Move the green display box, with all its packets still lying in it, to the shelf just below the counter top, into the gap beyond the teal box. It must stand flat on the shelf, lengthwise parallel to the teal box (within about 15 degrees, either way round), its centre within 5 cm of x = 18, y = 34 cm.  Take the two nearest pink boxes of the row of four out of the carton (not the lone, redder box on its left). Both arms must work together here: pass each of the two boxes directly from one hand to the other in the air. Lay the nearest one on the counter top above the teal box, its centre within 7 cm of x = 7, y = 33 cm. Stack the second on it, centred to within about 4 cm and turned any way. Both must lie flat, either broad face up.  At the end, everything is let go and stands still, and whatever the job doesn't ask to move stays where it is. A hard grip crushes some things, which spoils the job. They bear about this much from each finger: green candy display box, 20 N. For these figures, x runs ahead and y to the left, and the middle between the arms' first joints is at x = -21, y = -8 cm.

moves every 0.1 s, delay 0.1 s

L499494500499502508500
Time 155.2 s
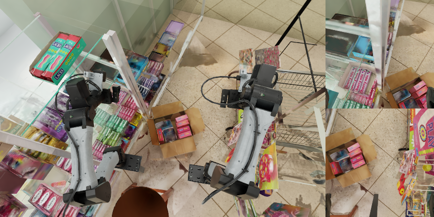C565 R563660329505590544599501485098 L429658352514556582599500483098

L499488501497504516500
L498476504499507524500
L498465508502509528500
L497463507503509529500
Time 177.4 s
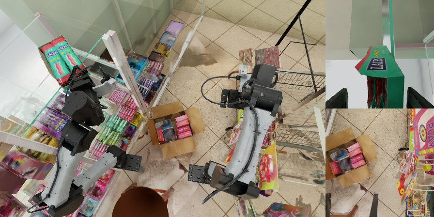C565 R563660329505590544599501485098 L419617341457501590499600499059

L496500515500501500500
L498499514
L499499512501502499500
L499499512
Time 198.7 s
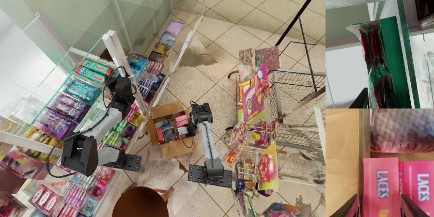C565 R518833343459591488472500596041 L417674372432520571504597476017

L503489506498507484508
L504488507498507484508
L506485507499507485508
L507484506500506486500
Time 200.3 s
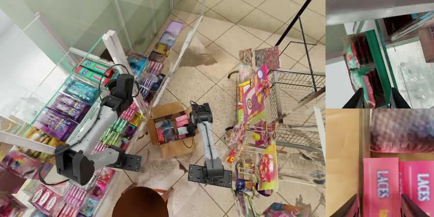C565 R518833343459591488472500596041 L426674366447543573519590460028

L510480499508500498500
L508479500508500498500
L505480501507500498500
L505481501507500498500
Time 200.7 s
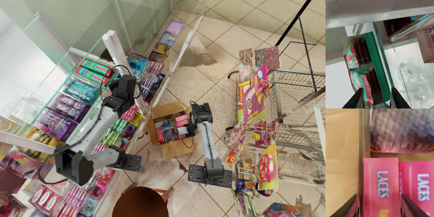C565 R518833343459591488472500596041 L428674365447543573519590461028

L505481501507500498500
L505481501507500498500
L504484501506499498500
L503489501504499499500
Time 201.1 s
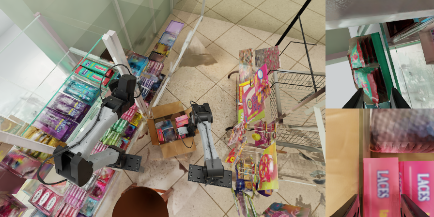C565 R518833343459591488472500596041 L429670365448540575520592465028

L501495501
hold
hold
hold
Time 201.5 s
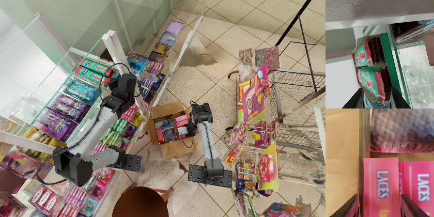C565 R518833343459591488472500596041 L429669365447539575520592467028

R501502500
R501504499500499500500
R501505500
R500506502
R500504505
R500504506
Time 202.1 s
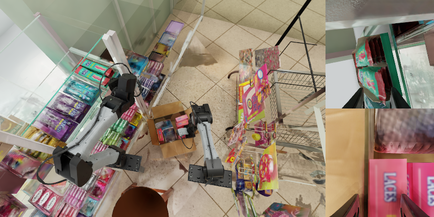C565 R518835341459590487472501596041 L429669365447539576520592467028

R500504506
R500505504
R500504502
R501504501
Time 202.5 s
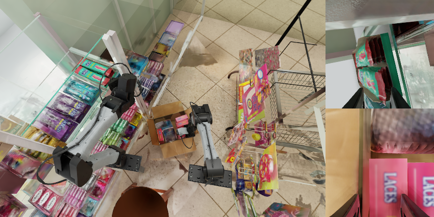C565 R518835343459590488471500596041 L429668365447539576520592467028

R501503501
R501503500
R501503500
R501503500
R501503500
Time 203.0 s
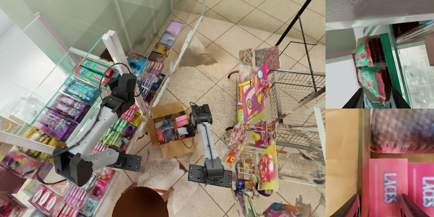C565 R518835343459590488471500596041 L429669365447539576520592467028

R501503500
R502503499
R502503498
R502503497
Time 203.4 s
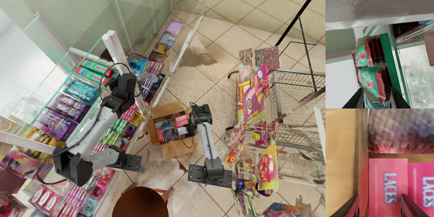C565 R518835344458590488471499596041 L429669365447539576520592467028

R502503497
R502501496
R502499496
R502498495
R502496495
R503495494
R503493495
R502491498
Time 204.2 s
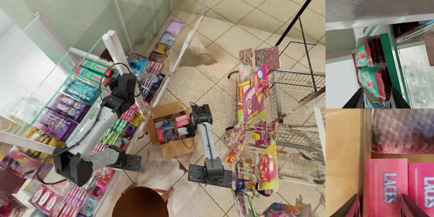C565 R518835341458590486471501596041 L429669365447539576520592467028

R502490501
R501489503
R501487504
R501486505
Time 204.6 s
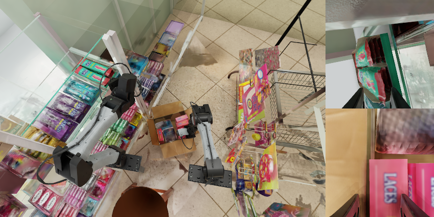C565 R519835340459590486471502596041 L429669365447539576520592467028

R501485507
R501486509
R501487512
R500487515503500499500
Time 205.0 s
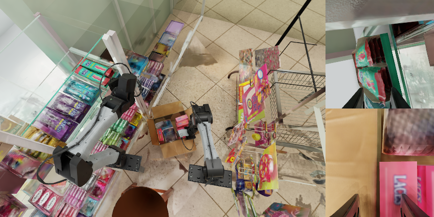C565 R519835338459590484471504596041 L429669365447539576520592467028

R500487516503500499500
R500487516504500500500
R500486516504500500500
R499487516503500500500
R499490516503500500500
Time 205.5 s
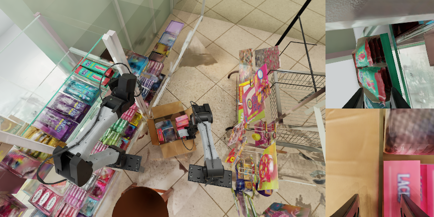C565 R519833339460590485471503596041 L429669365447539576520592467028

R499494511
R499498504
hold
hold
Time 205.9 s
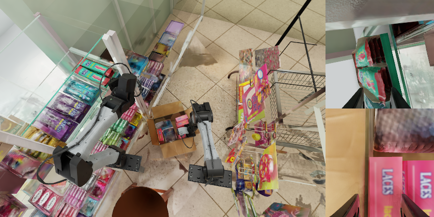C565 R519831342460591487471501596041 L429669365447539576520592467028

hold
R499501501
R499502503
R499503503
R499505502
R499508498
R500510495
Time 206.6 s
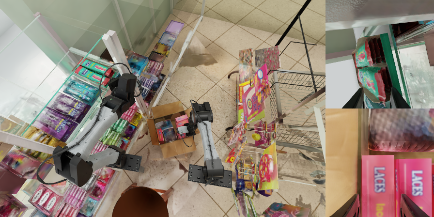C565 R519831345460591488471499596041 L429669365447539576520592467028

R500510492
R500511487
R500511484497501500500
R500511484497501500500
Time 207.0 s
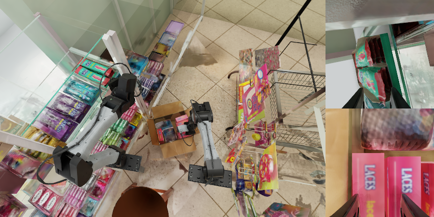C565 R519830347460591490471498596041 L429669365447539576520592467028

R500511483496501500500
R500511482496501500500
R500511484496501500500
R500509486497501500500
R500504494
hold
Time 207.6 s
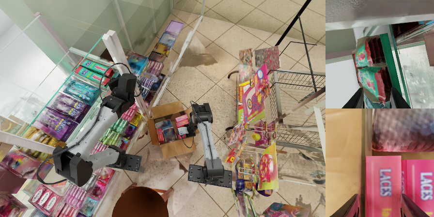C565 R519833342460591487472502596041 L429669365447539576520592467028

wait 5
R499501501
R498503502
R498504502
R498506503
R498507502
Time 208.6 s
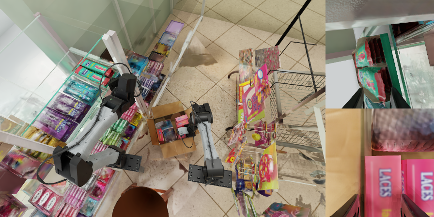C565 R519834343460591488473501596041 L429669365447539576520592467028

R498507502
R498507501
R499507501
R499505500
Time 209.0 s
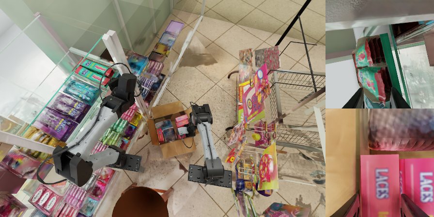C565 R519836344460591488473500596041 L429669365447539576520592467028

R499503500
R499502500
R499502501
R499502501
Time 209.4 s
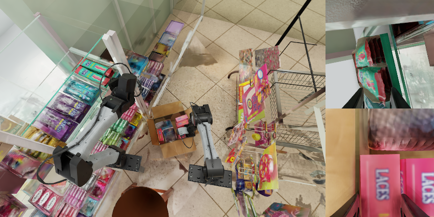C565 R519836343460591488473500596041 L429669365447539576520592467028

R499502500
R499502500
R499502500
R498502501500499500495
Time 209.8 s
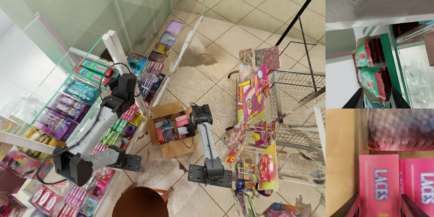C565 R519836344459591488473501596041 L429669365447539576520592467028

R498503503500499500495
R498503505
R498504506
R499506504
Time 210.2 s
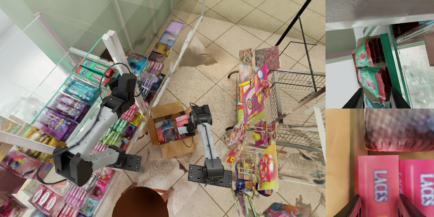C565 R518837345459590488472501596037 L429669365447539576520592467028

R500508501
R500507499
R501508497
R501510496
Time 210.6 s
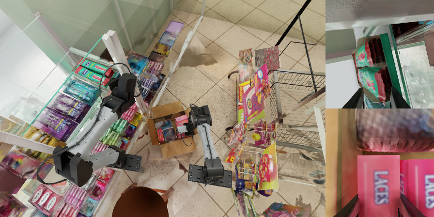C565 R517838347458590488472500596037 L429669365447539576520592467028

R502509496
R502508495
R503507493
R503506493
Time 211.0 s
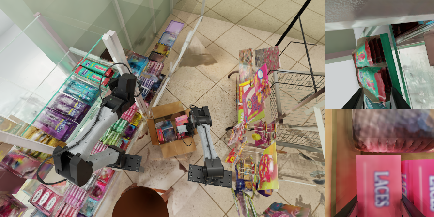C565 R517839348457590488472499596037 L429669365447539576520592467028

R503506493
R503505494
R503504495
R502503496
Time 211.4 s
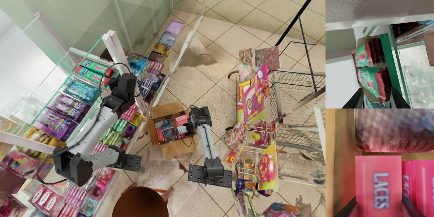C565 R517839347458590488472500596037 L429669365447539576520592467028

R502503497
R502502498
hold
hold
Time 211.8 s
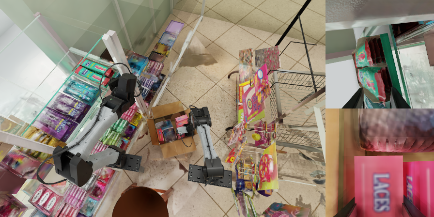C565 R518840345459590487472501596037 L429669365447539576520592467028

R501499502
R500498502
R500498503
R500498503
R500498503
R500498503
R500498503
R500498503
R500498502
R500498502
R500498502
R500498501
R500498502
R500499502
R500499502500501500494
R500500502501501500494
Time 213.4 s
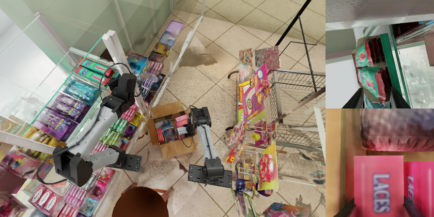C565 R518841345460590487472501596035 L429669365447539576520592467028

R500499502501500500488
R500499501500500500488
R500486502500500500488
R500473502501500500488
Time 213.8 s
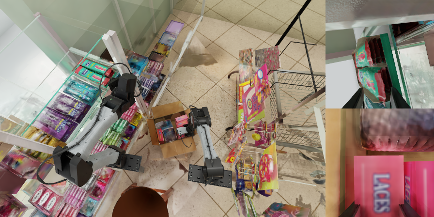C565 R518841345460591487472501596031 L429669365447539576520592467028

R500459504501500501494
R498450507500500501494
R497449507500500501494
R497464507501500502504
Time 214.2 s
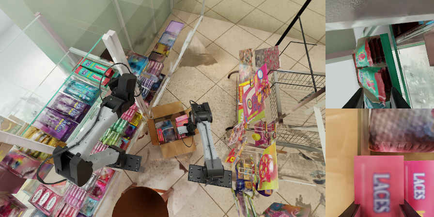C565 R518828344461591486472502596031 L429669365447539576520592467028

R497464507
R497459505500500502500
R497450507
R497460508
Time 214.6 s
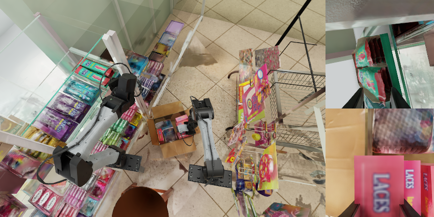C565 R518817344461591486472503596031 L429669365447539576520592467028

R496460507
R496457505500501503500
R496449506500501503500
R495459508501501503500
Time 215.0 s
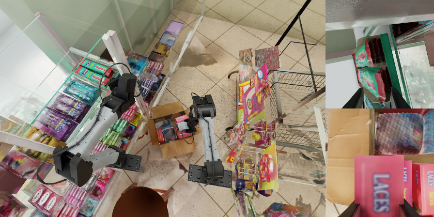C565 R518806344461591485472503596031 L429669365447539576520592467028

R494460508501504504500
R493457506499507506500
R492457507499507506500
R489452514499511509500
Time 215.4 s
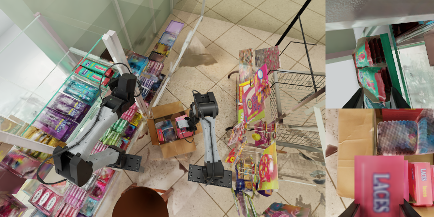C565 R518796343461591485475505597031 L429669365447539576520592467028

R487449516499516512500
R486446513497520515500
R487446513496522516500
R486446513496523516500
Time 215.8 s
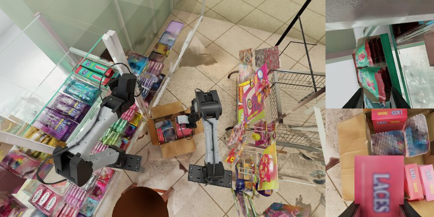C565 R516783346452587491490505599031 L429669365447539576520592467028

R486446512496523517500
R485446512496523517500
R485445514496523517500
R486444515496523517500
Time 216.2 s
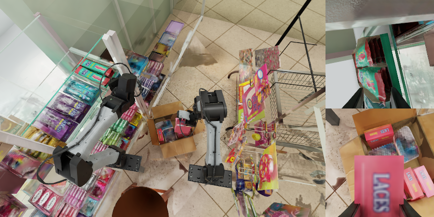C565 R514771347443582498511510599031 L429669365447539576520592467028

R486444514496522518500
R486444513496522518500 L501500501
R486444512495522519500 L502499502500502500500
R487444511494522519500 L507495496503510501540
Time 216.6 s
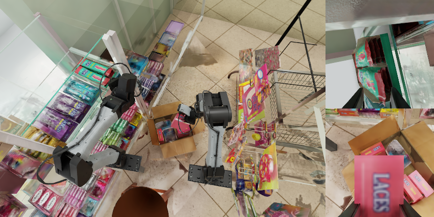C565 R511758350436576509531515594031 L429669366447539576520592467028

R487443510494522519500 L512491490506517501540
R488443509494521519500 L513494480506522503526
R488443507493521519500 L516500478504525505509
R488443506492519519500 L519505479503526506500
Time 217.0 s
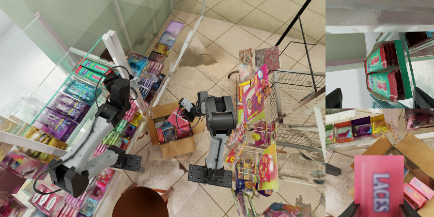C565 R509744352431569522549523584031 L431662361462528588517596477075

R488443504491518520500 L521506480503527507500
R488442504491517520500 L523505481503528506500
R488442502491515520500 L524505482504528506500
R488441501491514521500 L525504482505529505500
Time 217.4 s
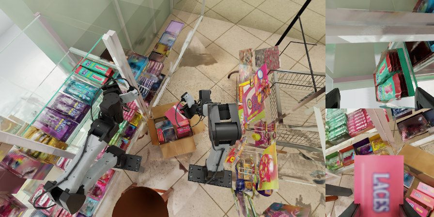C565 R508730354428563531562536570031 L436658354485518597509598483075

R488441500491513521500 L523505482505528505500
R489442499490511521500 L524504481505529504500
R489442498490510521500 L526503480506529504500
R490442496489509522500 L528503480506530503500
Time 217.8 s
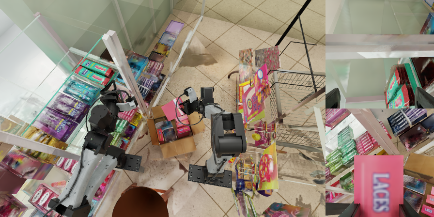C565 R507716355425555538566550556031 L440655347509508599503600492075

R491441495489508522500 L529504480505531503500
R492441494489506523500 L530502482504532503500
R493440494489505523500 L533501482503533502500
R495438495489505523500 L535500482501534501500
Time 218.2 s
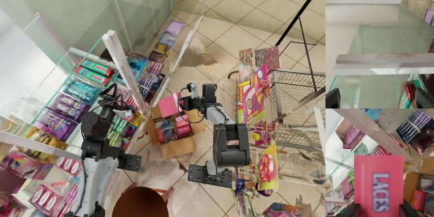C565 R505703354421546541561567542031 L444652343532501595500600499075

R495435496490504523500 L535498482501533501500
R496431498491503523500 L533495484500532501500
R496428498492502523500 L531492486499531500500
R497427497493501523500 L528489487500528500500
